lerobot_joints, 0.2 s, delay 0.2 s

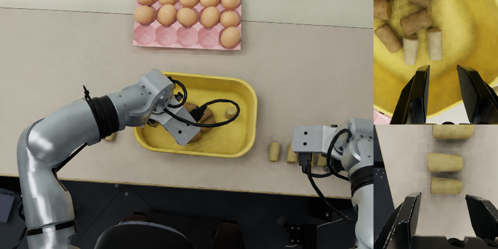R joints -80 -75 97 19 23 4 61, 276 -288 44, -4 -1 -100, 100 -1 -4, 48. L joints -103 39 -101 12 -18 17 -71, 307 56 67, 0 1 -100, -79 62 1, 28. Camera 85 -27 904, 25 3 -97, 13 -99 0
{"right_j1.pos": -80.2, "right_j2.pos": -75.3, "right_j3.pos": 97.0, "right_j4.pos": 19.0, "right_j5.pos": 23.5, "right_j6.pos": 4.3, "right_j7.pos": 60.7, "right_grip.pos": 58, "left_j1.pos": -102.9, "left_j2.pos": 39.0, "left_j3.pos": -100.8, "left_j4.pos": 12.0, "left_j5.pos": -18.1, "left_j6.pos": 17.4, "left_j7.pos": -71.3, "left_grip.pos": 34}

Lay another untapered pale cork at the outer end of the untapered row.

{"right_j1.pos": -80.8, "right_j2.pos": -78.8, "right_j3.pos": 90.2, "right_j4.pos": 15.6, "right_j5.pos": 20.8, "right_j6.pos": 6.5, "right_j7.pos": 67.5, "right_grip.pos": 58, "left_j1.pos": -102.8, "left_j2.pos": 38.8, "left_j3.pos": -100.5, "left_j4.pos": 12.9, "left_j5.pos": -18.0, "left_j6.pos": 17.4, "left_j7.pos": -70.7, "left_grip.pos": 35}
